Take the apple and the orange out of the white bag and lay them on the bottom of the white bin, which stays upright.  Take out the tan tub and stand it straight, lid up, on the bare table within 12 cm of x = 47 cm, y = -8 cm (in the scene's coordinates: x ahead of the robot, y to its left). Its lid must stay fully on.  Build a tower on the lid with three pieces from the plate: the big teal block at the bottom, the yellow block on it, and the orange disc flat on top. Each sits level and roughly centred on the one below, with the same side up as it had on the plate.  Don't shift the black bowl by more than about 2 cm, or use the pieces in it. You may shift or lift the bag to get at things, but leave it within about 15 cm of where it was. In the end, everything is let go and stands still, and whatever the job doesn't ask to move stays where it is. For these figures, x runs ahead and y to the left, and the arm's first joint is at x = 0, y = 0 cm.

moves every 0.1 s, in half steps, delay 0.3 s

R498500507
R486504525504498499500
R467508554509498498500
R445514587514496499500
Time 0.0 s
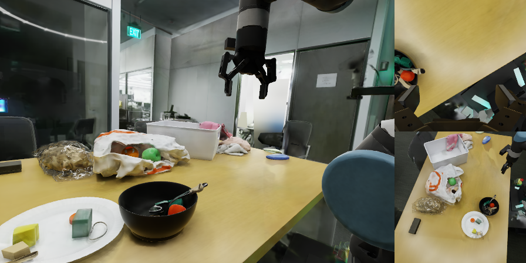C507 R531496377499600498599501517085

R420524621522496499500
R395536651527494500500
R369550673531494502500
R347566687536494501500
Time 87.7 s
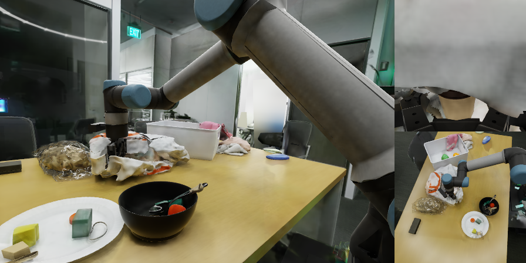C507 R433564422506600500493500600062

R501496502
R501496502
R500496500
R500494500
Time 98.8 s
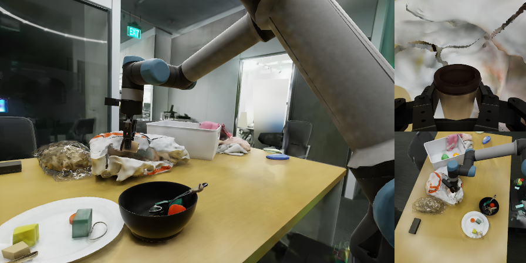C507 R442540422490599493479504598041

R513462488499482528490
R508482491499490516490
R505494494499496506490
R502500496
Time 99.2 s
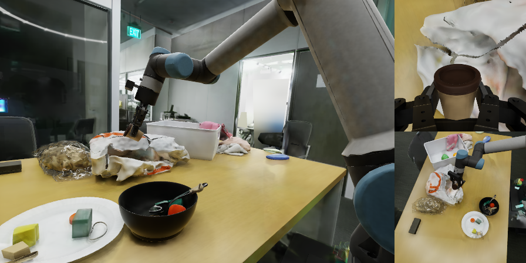C507 R445530420469594487464502593041

R502504496
R500506497
R500506497
R500504497
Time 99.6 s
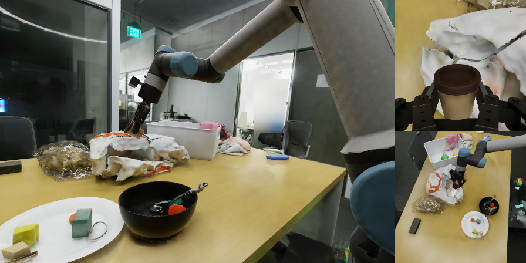C507 R446528420466593486462500592041

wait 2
R503504500498498501490
R515512504496496501490
R533526508493492500490
R558544512486490501490
R582560514480486503490
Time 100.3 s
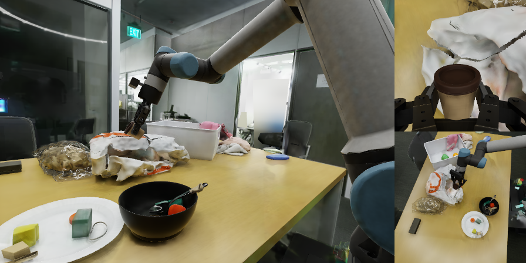C507 R446528419466593485462500592041

R605574515474482505490
R624584513467480509490
R639590507463480514490
R650590501459480522490
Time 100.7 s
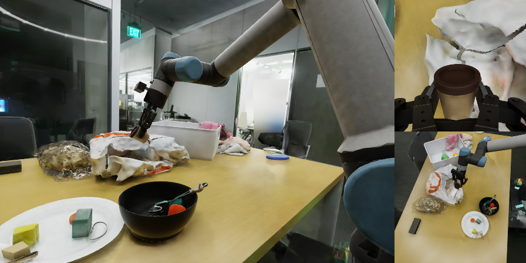C507 R452532420466592480458505591041

R655586495457484529490
R657578491456488538490
R655570485459492545490
R650558481461498551490
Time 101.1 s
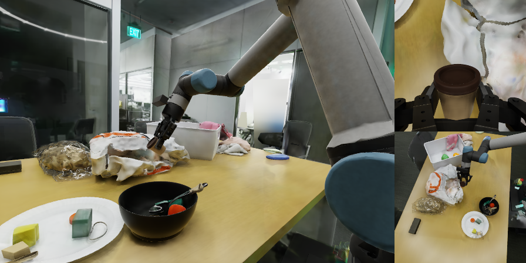C507 R470544422463585462449516584041

R642546480465504558490
R632534480469512562490
R621524483475518563490
R609516487480524564490
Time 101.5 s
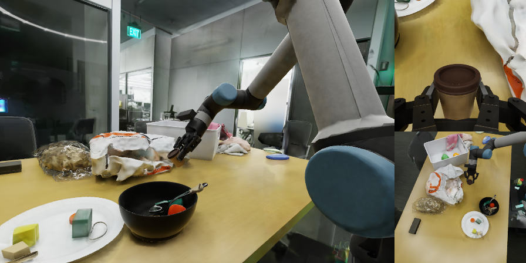C507 R487551420452571448443520580041

R597508491485530561490
R588504495491532556490
R576500499495534551490
R566498501498534544490
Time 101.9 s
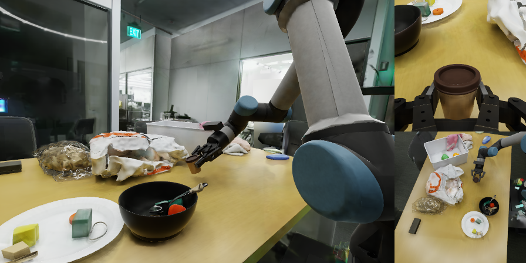C507 R502554418433550444443514581041

R555496504500532537490
R544496505501526529490
R532498504501520522490
R520500503499512513490
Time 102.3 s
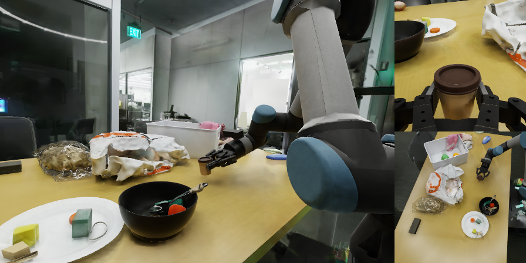C507 R511554417417532453452505588041

R511500502500508507490
R507502502
R504502502
hold
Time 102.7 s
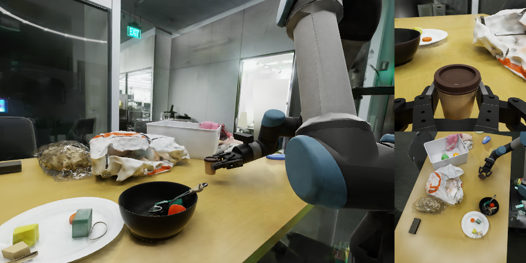C507 R516554418411524461460500592041

hold
hold
hold
hold
